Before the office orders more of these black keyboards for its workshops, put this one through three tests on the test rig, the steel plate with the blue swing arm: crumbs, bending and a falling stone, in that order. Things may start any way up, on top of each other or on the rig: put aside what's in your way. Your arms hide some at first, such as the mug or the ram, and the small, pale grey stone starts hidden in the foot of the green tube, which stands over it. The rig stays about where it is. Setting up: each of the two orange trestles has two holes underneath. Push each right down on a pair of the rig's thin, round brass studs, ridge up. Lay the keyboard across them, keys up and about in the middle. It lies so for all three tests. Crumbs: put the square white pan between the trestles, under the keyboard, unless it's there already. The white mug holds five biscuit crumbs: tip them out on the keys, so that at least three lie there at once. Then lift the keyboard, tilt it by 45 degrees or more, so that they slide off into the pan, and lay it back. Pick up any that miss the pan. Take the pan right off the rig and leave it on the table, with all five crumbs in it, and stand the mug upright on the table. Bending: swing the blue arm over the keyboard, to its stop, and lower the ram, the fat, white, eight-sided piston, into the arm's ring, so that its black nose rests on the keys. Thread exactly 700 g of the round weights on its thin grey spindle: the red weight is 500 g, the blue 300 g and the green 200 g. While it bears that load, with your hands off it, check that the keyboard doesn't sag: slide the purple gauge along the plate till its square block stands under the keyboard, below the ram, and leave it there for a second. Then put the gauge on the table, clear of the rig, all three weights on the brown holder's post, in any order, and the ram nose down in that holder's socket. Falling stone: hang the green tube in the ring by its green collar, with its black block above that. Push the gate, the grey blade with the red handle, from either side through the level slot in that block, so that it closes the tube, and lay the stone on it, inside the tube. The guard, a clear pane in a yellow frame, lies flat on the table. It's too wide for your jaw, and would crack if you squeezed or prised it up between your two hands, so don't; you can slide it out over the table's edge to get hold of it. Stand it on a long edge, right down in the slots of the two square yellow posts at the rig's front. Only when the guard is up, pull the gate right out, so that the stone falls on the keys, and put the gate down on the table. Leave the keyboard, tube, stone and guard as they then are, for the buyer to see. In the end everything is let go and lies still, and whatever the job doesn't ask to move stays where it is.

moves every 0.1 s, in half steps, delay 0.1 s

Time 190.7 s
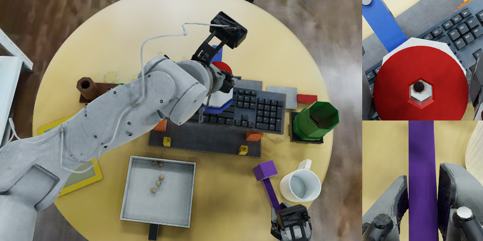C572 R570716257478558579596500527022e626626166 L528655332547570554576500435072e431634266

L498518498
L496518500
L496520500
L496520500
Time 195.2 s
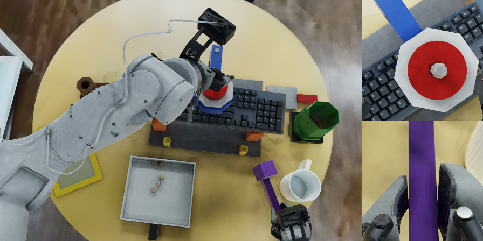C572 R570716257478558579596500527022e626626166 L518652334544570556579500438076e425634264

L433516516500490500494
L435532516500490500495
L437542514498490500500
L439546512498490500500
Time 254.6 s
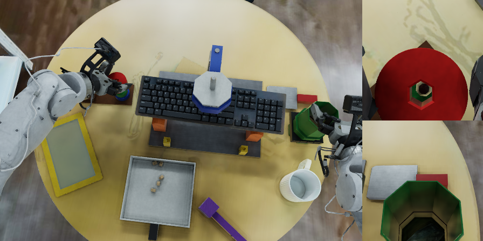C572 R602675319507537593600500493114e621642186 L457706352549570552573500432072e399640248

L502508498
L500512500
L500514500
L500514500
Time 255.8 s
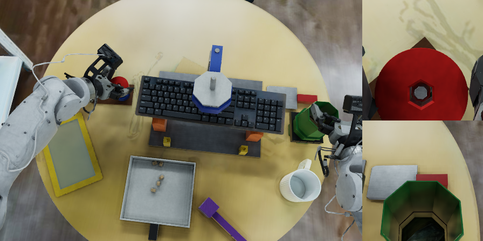C572 R602675319507537593600500493114e621642186 L456713352549570552573500432072e402642248

L500510498
L500504498
hold
hold
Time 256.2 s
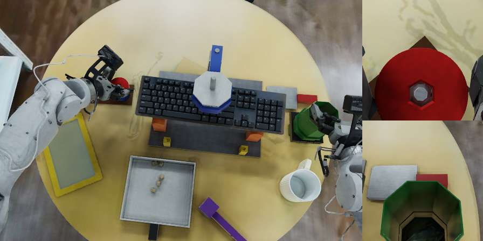C572 R602675319507537593600500493114e621642186 L456714352549570552573500432072e402642248

L502502498500500500525
L502502498500500500525
L500502500500500500522
L496504498500500500505
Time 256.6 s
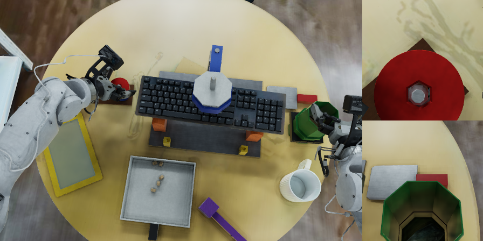C572 R602675319507537593600500493114e621642186 L457714352549569553573500432095e402642248

hold
hold
hold
L500462498
L501424494
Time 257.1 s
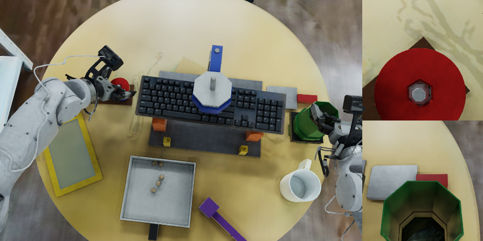C572 R602675319507537593600500493114e621642186 L457712351549570552573500431095e401641248

L524402494504500498492
L547404487506502495492
L570410479505506493484
L576414477505506493488
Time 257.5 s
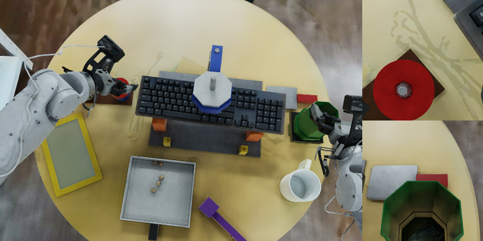C572 R602675319507537593600500493114e621642186 L464694348551568553572499431084e396638246

L582416476507506491482
L582414476507506491488
L582420476505506491485
L588418475507506491491e521510512
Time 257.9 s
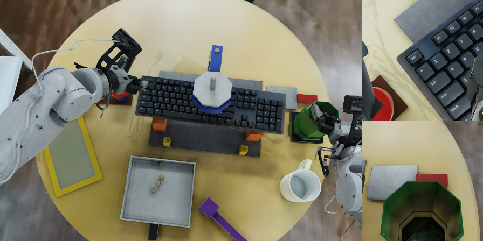C572 R602675319507537593600500493114e621642186 L478681344555564553570499429066e396637247

L592422473507506491489e530514515
L594426473507506491493
L594432471507508491493
L596430471507508491500
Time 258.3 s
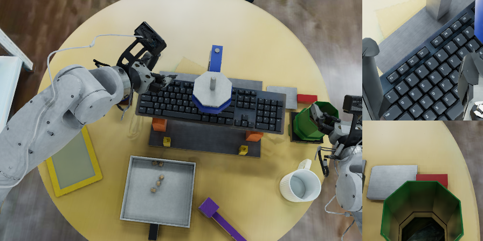C572 R602675319507537593600500493114e621642186 L498664338562557554567498426053e402639250

L584444474505506491500
L574454477505506493500
L560464480504504496500
L543474486
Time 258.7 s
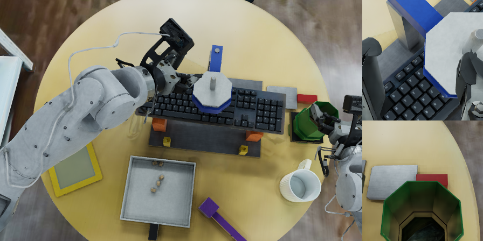C572 R602675319507537593600500493114e621642186 L512655333566553553564498423051e408640254

L535478491502502496500
L531482491
L531482489502502498500
L527484491
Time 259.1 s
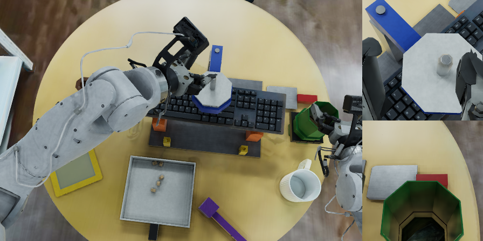C572 R602675319507537593600500493114e621642186 L518651332568551553563497423051e412640256

L522486494502502498500
L518490494e514508501
L516492496e512508501
L516492494502502498500
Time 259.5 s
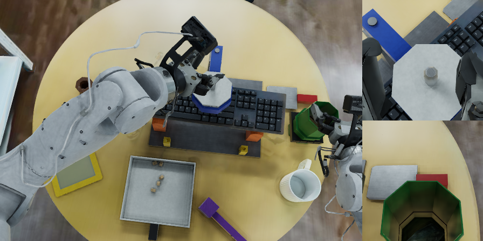C572 R602675319507537593600500493114e621642186 L522649330568550553562497422051e415641257

L514492497
L514490497
L512494495
L504496498
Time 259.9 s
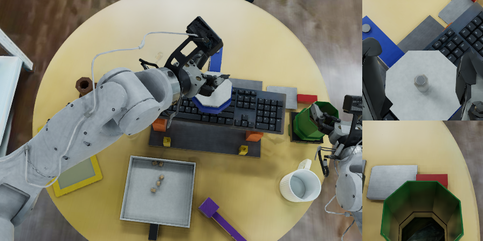C572 R602675319507537593600500493114e621642186 L524648330569549553562498422051e416641257

hold
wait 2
L507528505502500496500
L511554509503500494500
L508564503
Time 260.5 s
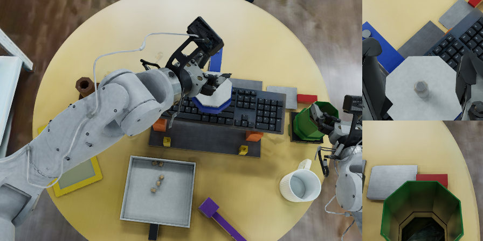C572 R602675319507537593600500493114e621642186 L525652331570546554562498422051e416643256

L508552501500502498500
L508540503
L506540503
L506530501
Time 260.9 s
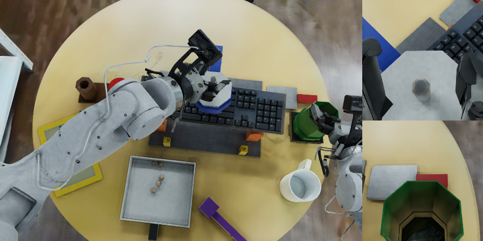C572 R602675319507537593600500493114e621642186 L526659332571545554562497421051e417645254

L504524502
L504520502
L504520502
L504518500
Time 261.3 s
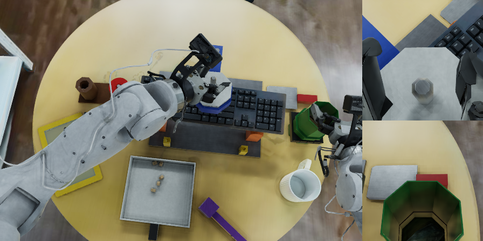C572 R602675319507537593600500493114e621642186 L527664333571545554562497421051e418647254

L504518500
L504518500
L504514500
L502508498500500498460
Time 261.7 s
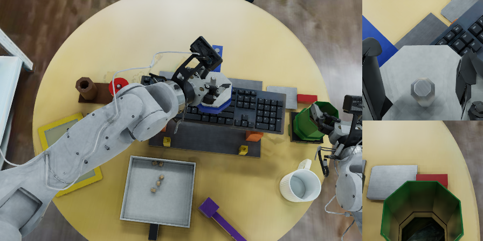C572 R602675319507537593600500493114e621642186 L527666333571545554562497421051e419647253

L502502498500500498460
L502502498500500500462
L500500500500500500481
L498500502500500500487
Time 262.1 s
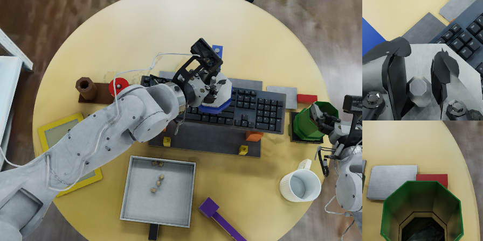C572 R602675319507537593600500493114e621642186 L528667333571545554561497421014e419648253

L500500500500500500487
L500500500500500500487
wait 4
L502480504
L503460506
L503438506
L505418508
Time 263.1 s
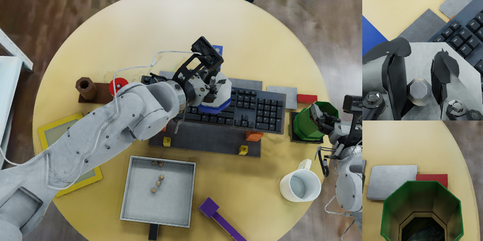C572 R602675319507537593600500493114e621642186 L527665333571547553561496421014e419646254

L504418504
L504420504
L504424502
L502424502
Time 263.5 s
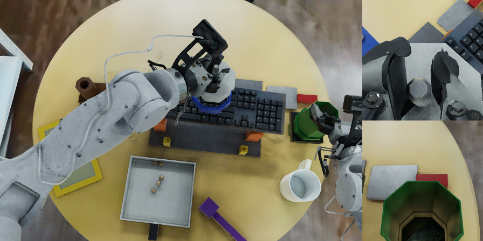C572 R602675319507537593600500493114e621642186 L528650333571547553562497421014e419642258

L500422502
L498422504
L469450509504496498490
L443480513502494498490
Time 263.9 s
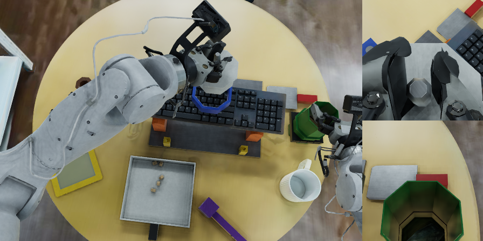C572 R602675319507537593600500493114e621642186 L526640333571546553562497421014e419639260

L425502517500492500490
L427506517500494500490e461510474
L429506515502494500490e463510473
L429508515502492500490
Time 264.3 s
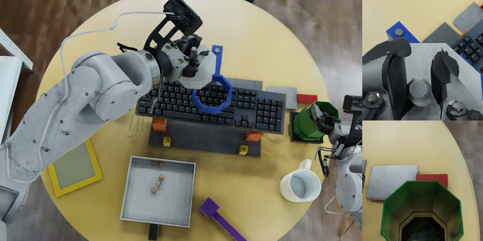C572 R602675319507537593600500493114e621642186 L513640337568547557565497424014e411639257

L455502510
L457502510502496500490
L445504511500496500490
L427508517500494500490
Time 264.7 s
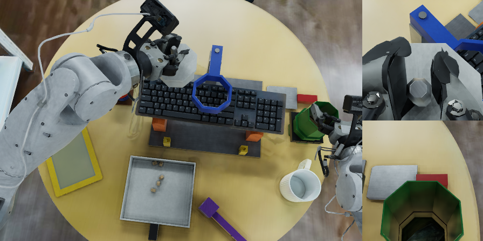C572 R602675319507537593600500493114e621642186 L500643339565548559569497427014e404640252

L455500510
L455504510502496500490
L445508511502494500490
L427514517502492500490
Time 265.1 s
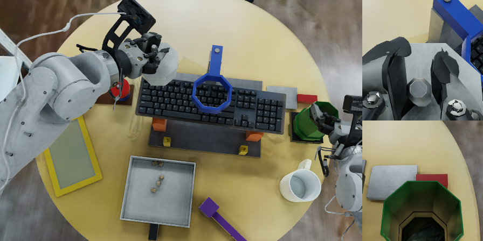C572 R602675319507537593600500493114e621642186 L489646342562548562571498430014e398639248

L457506510
L455508510500496500490
L445512511500494500490
L427518519500492500490
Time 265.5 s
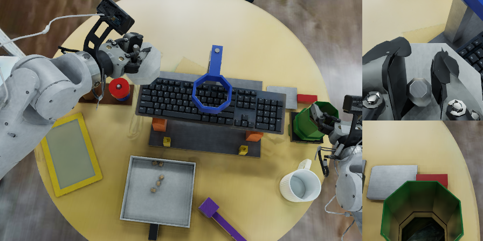C572 R602675319507537593600500493114e621642186 L480648343560548563573498432014e394638244

L457510510
L457512510502496500490e488504481
L447516511502496500490e486504477
L429526517500492500490
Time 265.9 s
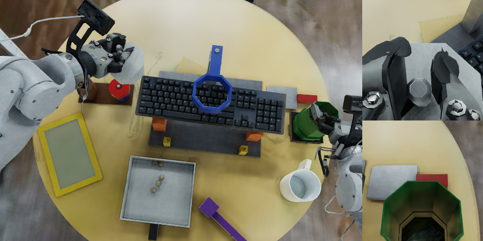C572 R602675319507537593600500493114e621642186 L468653346558549565576498435014e390637240

L455514512
L459514510502496500490
L449518513502496500490
L431528517500492502490
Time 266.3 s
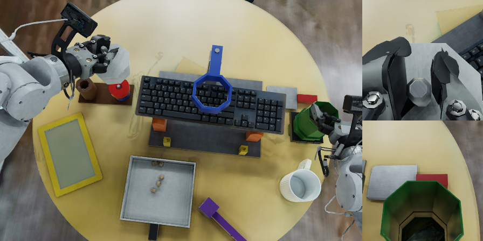C572 R602675319507537593600500493114e621642186 L459657348556549567578499437014e387637237

L457516510
L459516510502496500490
L449520513502496498490
L429530517500492500490
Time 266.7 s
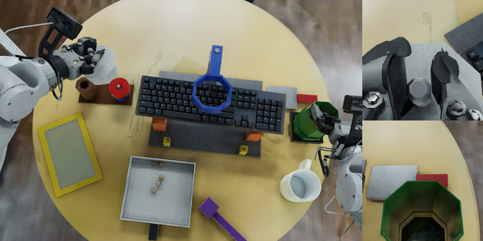C572 R602675319507537593600500493114e621642186 L447663351552550569580499440014e385636234

L455516510
L457514510502496500490
L455514512502496500490
L445520513500494502490
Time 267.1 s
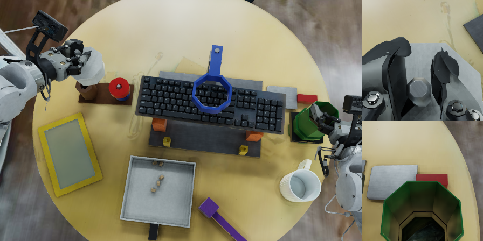C572 R602675319507537593600500493114e621642186 L439668352550550571582499442014e384635232

L459514512
L475506508
L482506506502498500490
L488508505
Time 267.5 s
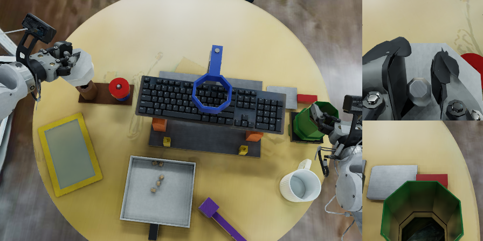C572 R602675319507537593600500493114e621642186 L431672354548551572583500444014e383635232

L488512503
L492510503502498498490
L496508502
L496508504
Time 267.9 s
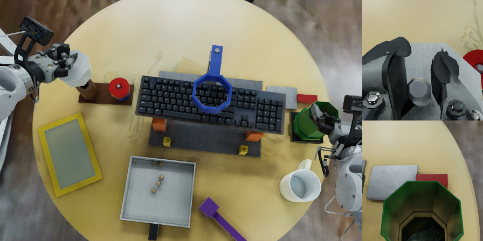C572 R602675319507537593600500493114e621642186 L429675354547550572584500445014e383635231

L494506505
L496506504
hold
L502494502
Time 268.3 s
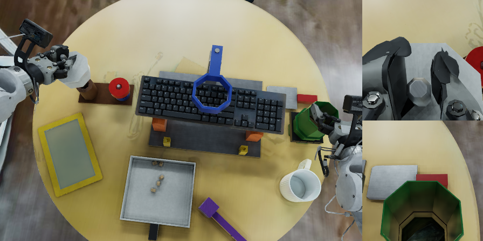C572 R602675319507537593600500493114e621642186 L427678355547551572584500446014e384636231

L504490502
L504490504
L504490504
L504492502
L502492502
L500496502
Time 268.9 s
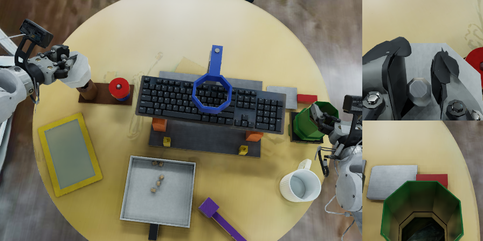C572 R602675319507537593600500493114e621642186 L428677355547550573584500445014e384636231

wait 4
L502504496
L501508494
L501510494
L498512496
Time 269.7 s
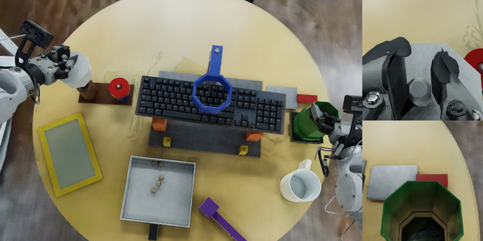C572 R602675319507537593600500493114e621642186 L428677354548549573584500445014e384636231

L498516498
L498518498
L502520496
L504520496
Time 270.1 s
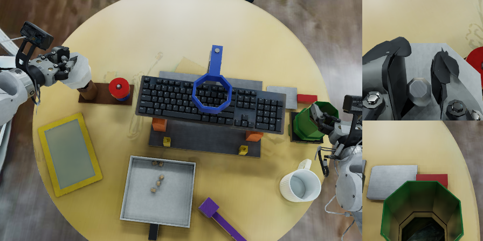C572 R602675319507537593600500493114e621642186 L427679354547549573584500446014e384637231

L502520496
L502522496
L502522498
L504520496
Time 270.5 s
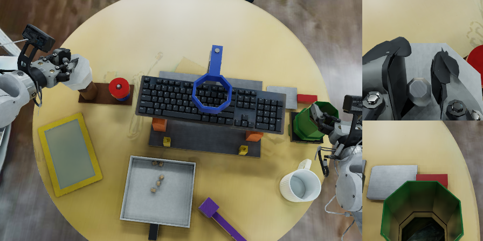C572 R602675319507537593600500493114e621642186 L427681354547549573584500446014e385638231

L504520496
L504522496
L504524496
L506522495
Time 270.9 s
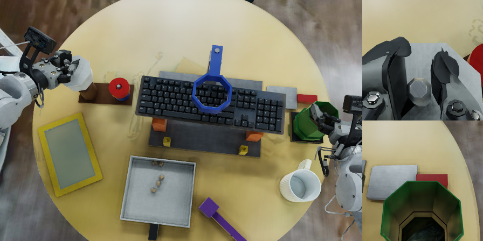C572 R602675319507537593600500493114e621642186 L427684355547549573584500446014e385639231

L504522496
L504520496
L504520496
L504520496
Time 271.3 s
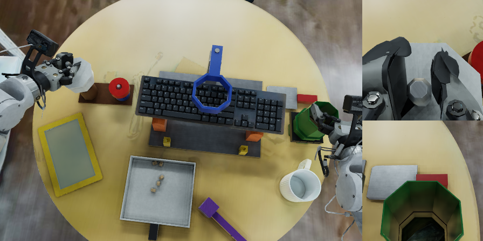C572 R602675319507537593600500493114e621642186 L427687355547549573584500446014e386640231

L504520496
L504520496
L504520496
L504520496
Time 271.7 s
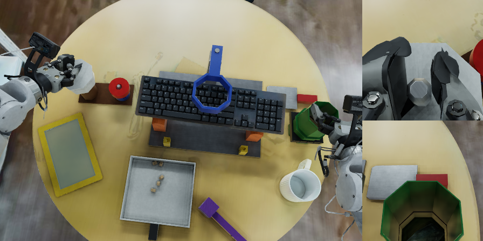C572 R602675319507537593600500493114e621642186 L427689354547549573584500446014e387640232

L504520496
L504522496
L504520498
L504514498
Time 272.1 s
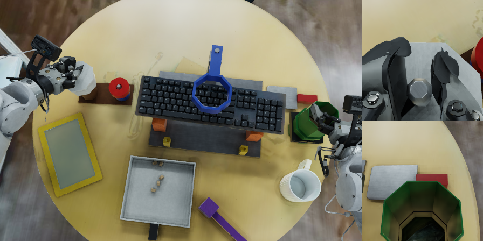C572 R602675319507537593600500493114e621642186 L427692354547549573584500446014e388641232

L504506498
L504504496
L504504498
L504504498
L502504498
L502504498
L502502498
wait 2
R501526508
R501548514
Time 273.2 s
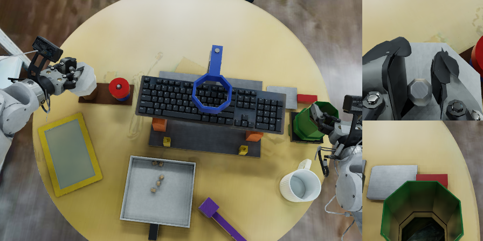C572 R602676320507537593600500493114e621643186 L428692354547549573584500446014e388641232

R501550512
R501538510
R501532510
R501532508
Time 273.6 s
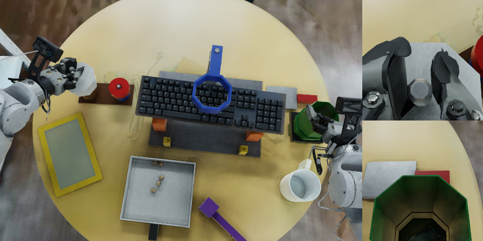C572 R602685322507537593600500492114e618647189 L428693354547550573584500446014e388641232

R501524506
R501518506
R501514506
R500514504
